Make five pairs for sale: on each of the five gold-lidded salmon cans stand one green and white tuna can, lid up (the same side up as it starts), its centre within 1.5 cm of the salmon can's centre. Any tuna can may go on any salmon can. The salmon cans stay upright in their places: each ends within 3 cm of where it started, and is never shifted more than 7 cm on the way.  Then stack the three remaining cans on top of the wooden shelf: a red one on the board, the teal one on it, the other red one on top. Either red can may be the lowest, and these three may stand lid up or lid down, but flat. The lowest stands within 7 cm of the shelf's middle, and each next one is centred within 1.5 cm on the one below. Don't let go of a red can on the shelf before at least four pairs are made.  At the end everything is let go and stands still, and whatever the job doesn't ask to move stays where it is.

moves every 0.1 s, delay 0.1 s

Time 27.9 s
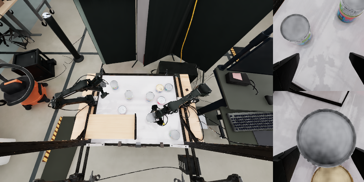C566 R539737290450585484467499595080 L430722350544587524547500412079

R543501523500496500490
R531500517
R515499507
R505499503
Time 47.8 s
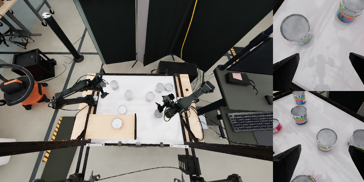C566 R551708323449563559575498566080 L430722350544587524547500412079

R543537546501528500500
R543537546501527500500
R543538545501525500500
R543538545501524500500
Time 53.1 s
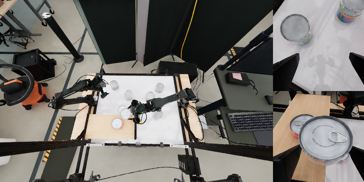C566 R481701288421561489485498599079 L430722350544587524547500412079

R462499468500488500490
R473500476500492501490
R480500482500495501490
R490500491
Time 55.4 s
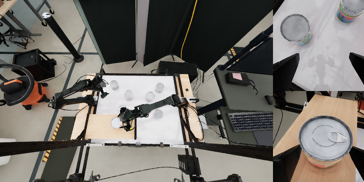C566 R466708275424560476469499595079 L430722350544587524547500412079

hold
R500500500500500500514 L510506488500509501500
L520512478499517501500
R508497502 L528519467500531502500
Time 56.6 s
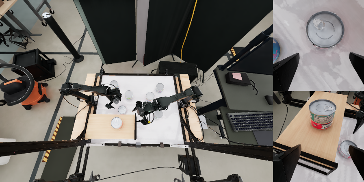C566 R499699285424560476469499595079 L456740318532591473436500423079

R566500521500499501500 L504503495500504500500
R566500521
R566502520
R565502521
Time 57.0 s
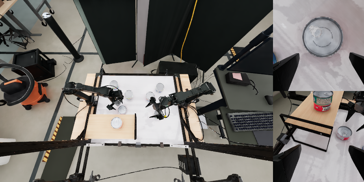C566 R526698293423559475468498595079 L458742316530591471432499427079

R564502520499500501500
R549501516
R535501512
R517500506
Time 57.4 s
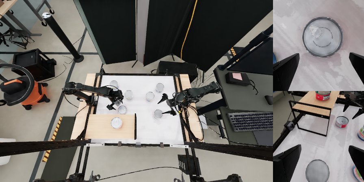C566 R549698300423558474467499595079 L458742316530591471432499427079

R506500501
hold
hold
hold
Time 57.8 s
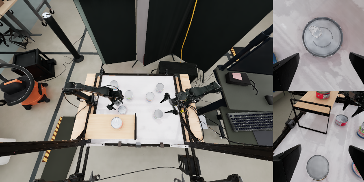C566 R552698301423558474467499595079 L458742315530591471432499427079

hold
L501514499
L503527498
L506530495
L510526492
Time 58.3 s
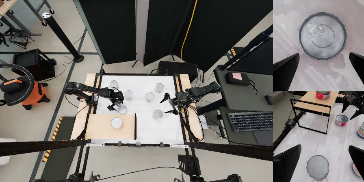C566 R552698301423558474467499595079 L458748315530591471431499427079

L510516492
L509507493
L505501496
L502500499
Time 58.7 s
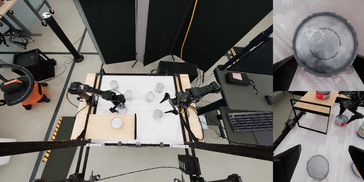C566 R552698301423558474468499595079 L461754312530591471431499427079

L500500500
hold
L500500500500500500483
L500499500500500500483
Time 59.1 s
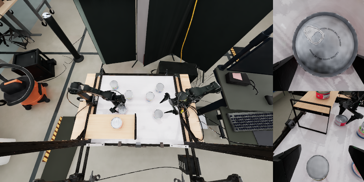C566 R552698301422558474468499595079 L462754312530591471431499427079

L500489503501502500484
L500479505501505500484
L500463502500504499484
L499453499
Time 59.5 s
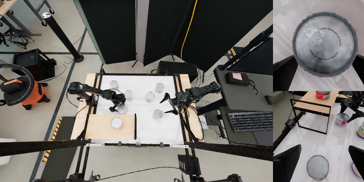C566 R552698301422558474468499595079 L461747313528591471428500431079

L499440495499498499490
L497432494500497500490
L497427491500496500490
L497427489500495499490
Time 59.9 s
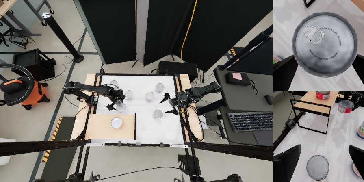C566 R552698301422558474468499595079 L462725311529591471430499428079

L496433477499494499490
L495439468499493500490
L494459453499494500490
L493476444499495500490
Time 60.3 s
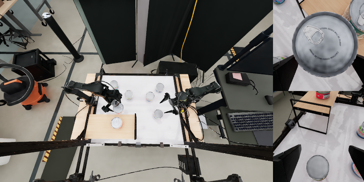C566 R552698301422558474468499595079 L461700300532591473436500423078

L494491446499497500490
L496496452
L498499465500499500490
L498499474
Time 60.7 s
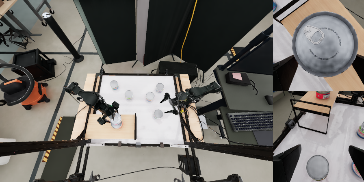C566 R552698301422558474468499595079 L458696280532591474439500421078

L499499488
L500499497
hold
hold
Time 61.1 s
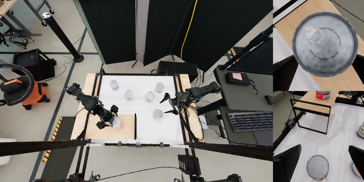C566 R552698301422558474468499595079 L458696275533591475440500420078

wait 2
L500508499
L501517499
L501517499
L500511500
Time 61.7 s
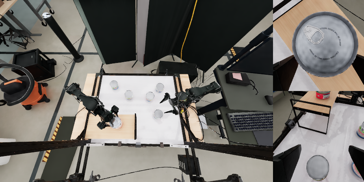C566 R552698301422558474468499595079 L458700275533591475440500420078

L500505500
hold
hold
hold
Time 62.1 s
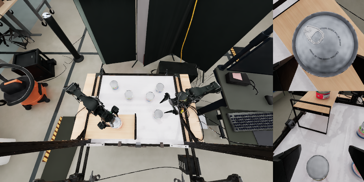C566 R552698301422558474468499595079 L458702275533591475440500420078

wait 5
L500500501500499500514
hold
L493497505
L486493510
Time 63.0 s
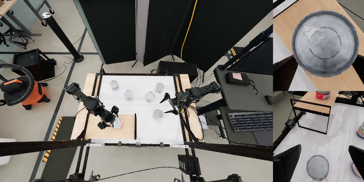C566 R552698301422558474468499595079 L457702275533591475440500420079

L478475516
L473460520
L472468520
L473486519
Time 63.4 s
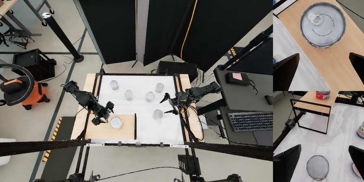C566 R552698301422558474468499595079 L449692282533591475440500420079

L485497510
L495498503
hold
hold
